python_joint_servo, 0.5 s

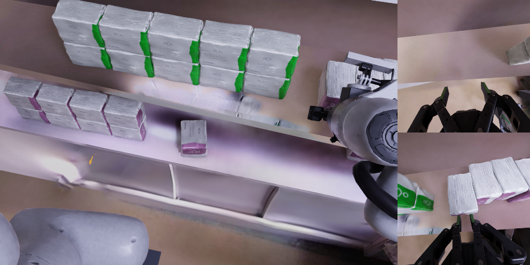R joints 67 -60 -26 -160 -59 119 72, 360 -138 370, 60 0 -80, 0 -100 0, 29. L joints 7 -35 41 -135 1 128 46, 347 658 404, 48 0 -88, 2 -100 1, 88. Camera -120 53 1046, 49 10 -87, 21 -98 0
right.servo_j([1.168, -1.051, -0.458, -2.797, -1.033, 2.069, 1.265])
right.gripper.move(0.029)
left.servo_j([0.117, -0.603, 0.713, -2.359, 0.026, 2.242, 0.802])
left.gripper.move(0.088)

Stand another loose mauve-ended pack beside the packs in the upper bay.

right.servo_j([1.172, -1.001, -0.506, -2.763, -1.068, 2.107, 1.258])
right.gripper.move(0.028)
